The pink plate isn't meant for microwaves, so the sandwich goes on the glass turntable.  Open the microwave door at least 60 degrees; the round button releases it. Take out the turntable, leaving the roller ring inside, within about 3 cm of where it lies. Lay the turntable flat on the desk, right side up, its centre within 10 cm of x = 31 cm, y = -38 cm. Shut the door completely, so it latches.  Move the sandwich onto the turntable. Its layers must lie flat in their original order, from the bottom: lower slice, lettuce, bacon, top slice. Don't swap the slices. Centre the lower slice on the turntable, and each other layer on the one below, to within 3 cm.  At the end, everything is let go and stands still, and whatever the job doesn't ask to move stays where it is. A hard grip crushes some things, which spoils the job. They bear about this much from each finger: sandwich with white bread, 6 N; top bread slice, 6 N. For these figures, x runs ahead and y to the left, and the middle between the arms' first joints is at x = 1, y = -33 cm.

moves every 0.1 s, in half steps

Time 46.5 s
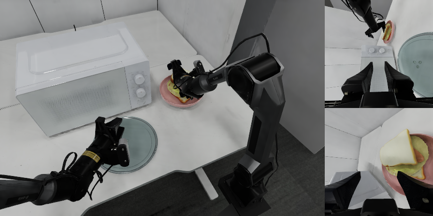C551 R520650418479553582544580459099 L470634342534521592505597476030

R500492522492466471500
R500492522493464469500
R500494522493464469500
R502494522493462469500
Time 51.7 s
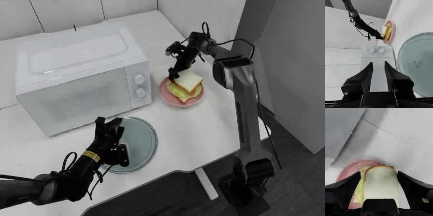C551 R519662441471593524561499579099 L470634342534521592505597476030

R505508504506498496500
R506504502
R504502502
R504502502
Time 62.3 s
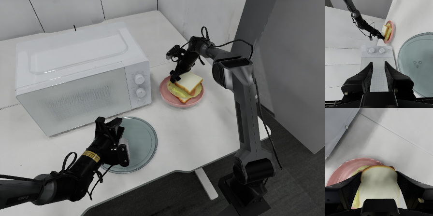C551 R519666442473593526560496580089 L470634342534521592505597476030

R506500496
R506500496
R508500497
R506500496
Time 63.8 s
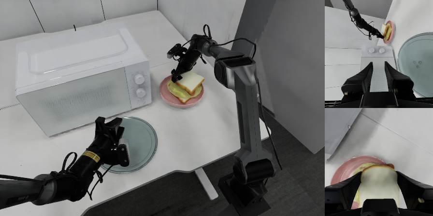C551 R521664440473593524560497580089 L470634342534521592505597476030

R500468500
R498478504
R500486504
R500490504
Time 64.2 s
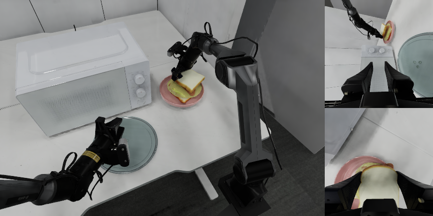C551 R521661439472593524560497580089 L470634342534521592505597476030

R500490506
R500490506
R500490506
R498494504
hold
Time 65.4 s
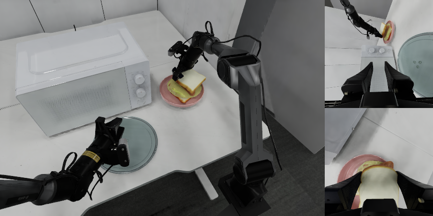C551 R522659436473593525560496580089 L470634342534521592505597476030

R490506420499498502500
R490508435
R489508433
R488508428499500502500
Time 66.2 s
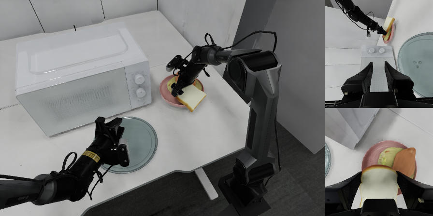C551 R520660412473594523558497581089 L470634342534521592505597476030

R491510423
R490512418497502503500
R490512425
R491512423495500502500
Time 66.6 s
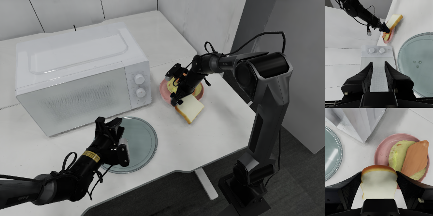C551 R519660399473594522558498582089 L470634342534521592505597476030

R490512418
R492512425
R491512421496502500500
R493512417
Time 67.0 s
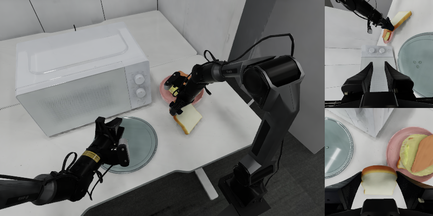C551 R517661387472594520558500582089 L470634342534521592505597476030

R495512422
R497520423496500500500
R497526423
R498524443
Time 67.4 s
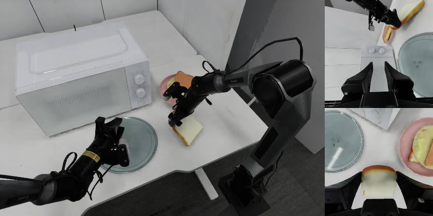C551 R517662376472594518558501582089 L470634342534521592505597476030

R500536459
R500544474
R501540481
R502544486
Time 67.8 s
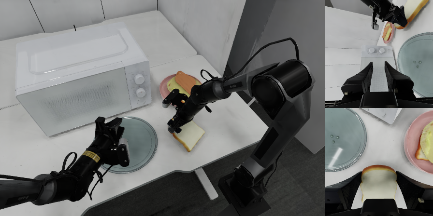C551 R516666372471594519558501581089 L470634342534521592505597476030

R503544488
R504544491
R504540491
R505534489
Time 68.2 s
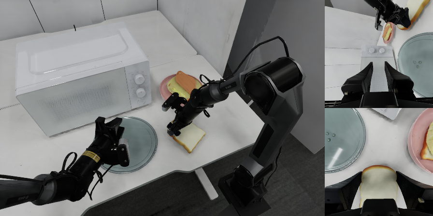C551 R516671371471594519558501581089 L470634342534521592505597476030

R506532490
R506532490
R506534490
R506532490
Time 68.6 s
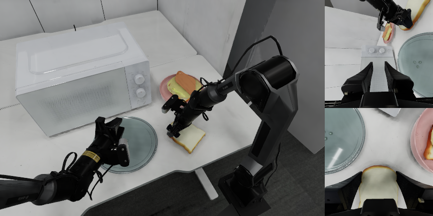C551 R515674372470594519558502581089 L470634342534521592505597476030

R509526489
R509520489
R509516489
R509516489
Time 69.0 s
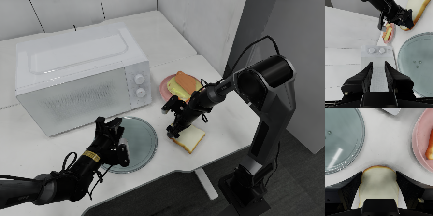C551 R515675372470593519558502581089 L470634342534521592505597476030

R509516489
R509516489
R506514490
R506510490
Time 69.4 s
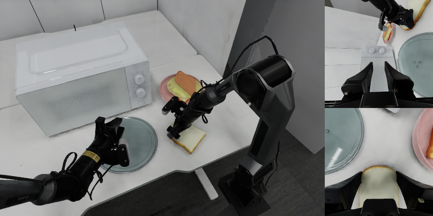C551 R516676371471594520558501581089 L470634342534521592505597476030

R504508491
R503506493
R502504494
hold
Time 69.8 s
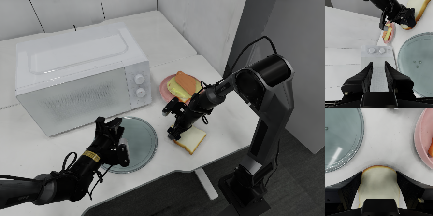C551 R516677370472594519558501581089 L470634342534521592505597476030

hold
hold
hold
R500500500498498499511
R500498500498498499511
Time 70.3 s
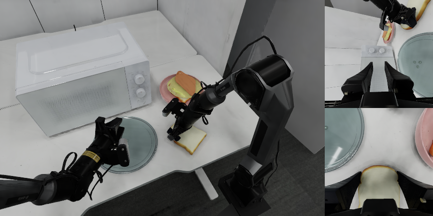C551 R516677370472594518558502582096 L470634342534521592505597476030

R499496502500500500506
R498494504
R498478506
R498464506
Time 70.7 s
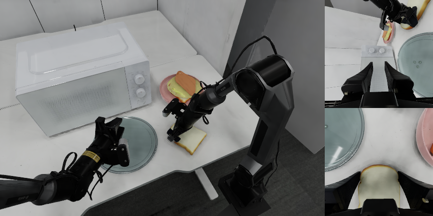C551 R517676369473595517558502581099 L470634342534521592505597476030

R500448504
R500440504
R499452508
R497470512
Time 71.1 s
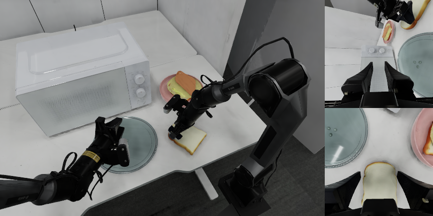C551 R518670368473595516558503582099 L470634342534521592505597476030

R495482513
R493486512
R492486514
R492486514
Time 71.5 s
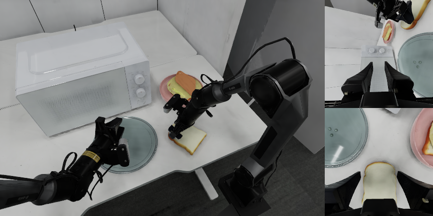C551 R518669368473595516558502582099 L470634342534521592505597476030

R494488510
R497492507
R498496504
hold
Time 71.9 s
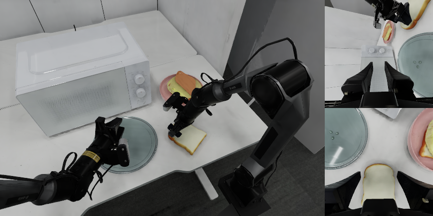C551 R517668369472594518558502582099 L470634342534521592505597476030

hold
hold
R500492506500516506460
R499484513500530515460
R499478519501542520471
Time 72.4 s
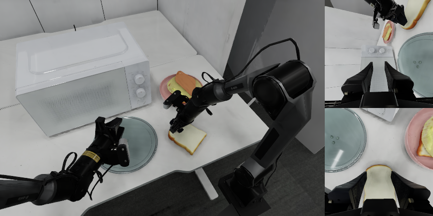C551 R516666371470593520564504577062 L470634342534521592505597476030

R502476522500548522491
R505478519497552523500
R506480518497552523500
R506482518496550524500
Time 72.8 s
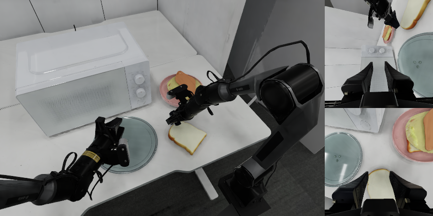C551 R516662374466590528578511561057 L470634342534521592505597476030

R507482520496550524500
R507480520496548524500
R507480520496550524500
R507482520496548526500
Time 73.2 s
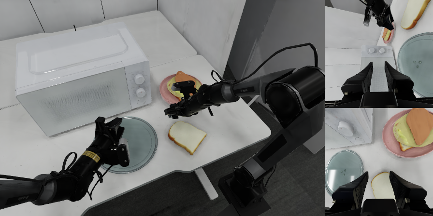C551 R517658377462585537590525536057 L470634342534521592505597476030

R509486521496548526500
R508488523496546524500
R509488525495546524500
R509490525494546526500
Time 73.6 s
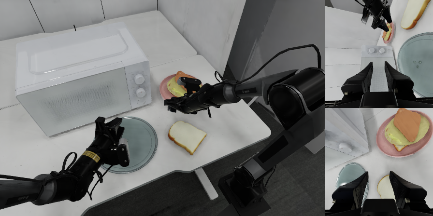C551 R517655381460580544591538513057 L470634342534521592505597476030

R509492525492546525500
R509492530494546526500
R509494532494546526500
R508496533492546525500
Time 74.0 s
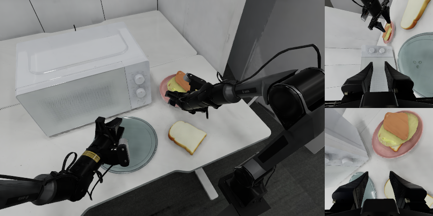C551 R518653384461577550586550490057 L470634342534521592505597476030

R507498535492544525500
R505500535492544525500
R506502537492544525500
R506504537492544525500
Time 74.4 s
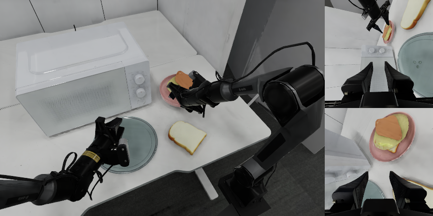C551 R519653388463574556573560468057 L470634342534521592505597476030

R506506537492544525500
R506508539493542523500
R506510539495542522500
R506510539495542522500
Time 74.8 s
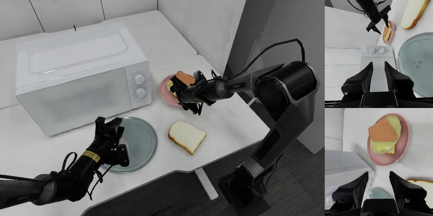C551 R519654394467572561555567450057 L470634342534521592505597476030

R506512539493542523500
R504512538493542523500
R504514538493542523500
R506514539495542524500
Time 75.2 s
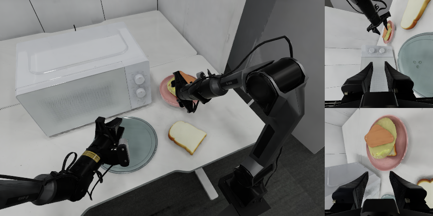C551 R519655398471571564536570439057 L470634342534521592505597476030

R506514537495542524500
R506514537496542524500
R506514537496542524500
R506514537496544524500
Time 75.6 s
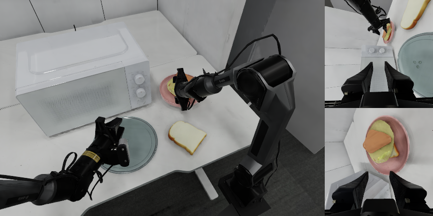C551 R519657404476569568511572431057 L470634342534521592505597476030

R505514536496542524500
R507514535496542524500
R507516535496542524500
R504522532495530517500
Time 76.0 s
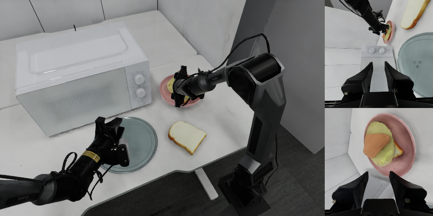C551 R519659410483567572483570431057 L470634342534521592505597476030

R503528525494520508500
R503530519492512503500
R504524510494508500500
R506522511494504500500
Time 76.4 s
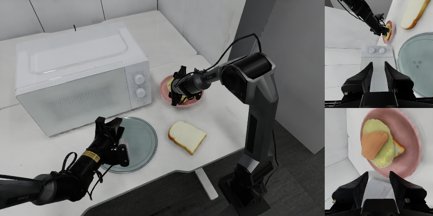C551 R518662412485568571475567430057 L470634342534521592505597476030

R507524509494504500500
R506526511492502499500
R505526509492502499500
R505526509492502499500
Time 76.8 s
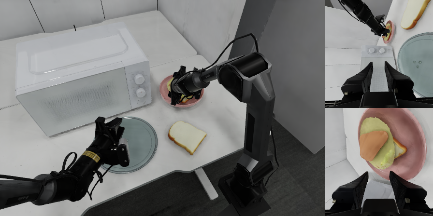C551 R517664414485570570474565429057 L470634342534521592505597476030

R506524507494504500500
R507518505
R508514501
R506512500
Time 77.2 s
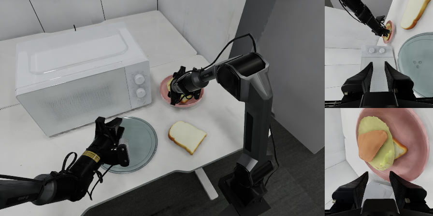C551 R517665415485571569473564428057 L470634342534521592505597476030

R507512499
R507512499
R507510499
R504506500
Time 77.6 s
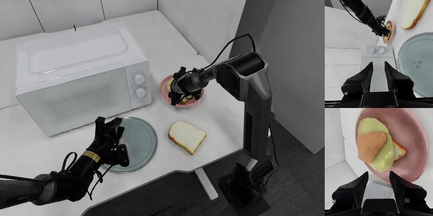C551 R518666415486571569473564428057 L470634342534521592505597476030

R503504499
hold
hold
hold
R499510497496500498500
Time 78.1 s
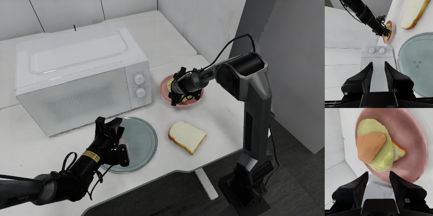C551 R518667415486572568474564428057 L470634342534521592505597476030

R498518495
R496524494494500500500
R495524496494500500500
R496520500494498500500
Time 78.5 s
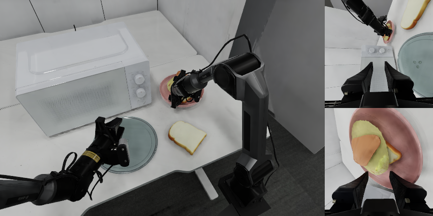C551 R518671414487575565474561425057 L470634342534521592505597476030

R496518505
R499514508
R503512510498500499500
R502506512
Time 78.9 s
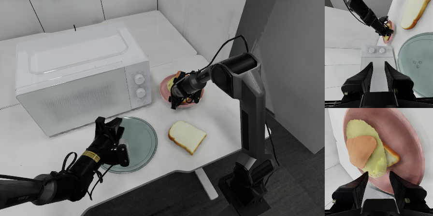C551 R518674414488576564474560424057 L470634342534521592505597476030

R504504512
R504502512
R504502512
R502500512
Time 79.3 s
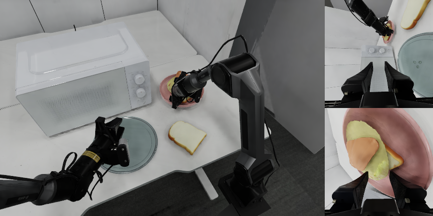C551 R519675416488576563474559424057 L470634342534521592505597476030

R502498512
R501498509
R500496506
R498496504
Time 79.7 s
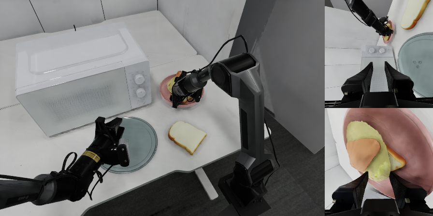C551 R520675417488576563473559424057 L470634342534521592505597476030

R497496503
R498496504
R498496504
R497496503
R498498504
hold
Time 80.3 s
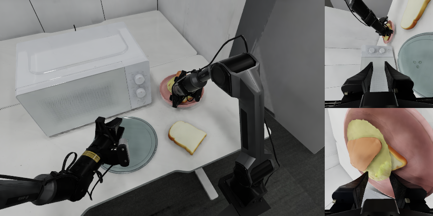C551 R520675417488576564474559424057 L470634342534521592505597476030

hold
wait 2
R502498501
R502496501504500500500
R502494501507500499500
